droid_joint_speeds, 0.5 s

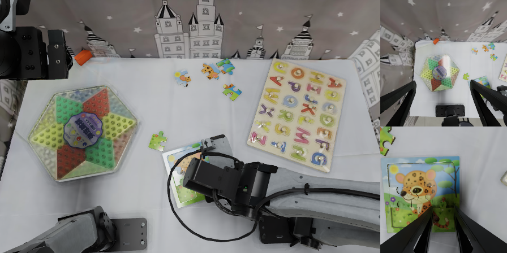R joints 69 75 30 -31 17 52, 127 -39 23, 35 11 -93, 26 -97 -2, 39. L joints 12 76 98 -84 6 10, 271 271 314, 47 0 -88, 0 -100 0, 98. Camera 10 38 684, 35 -3 -94, -4 -100 1

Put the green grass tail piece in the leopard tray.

[-0.02, -0.01, -0.01, 0.00, -0.01, -0.02, 0.65, 0.00, 0.00, 0.00, 0.00, 0.00, 0.00, 0.00]
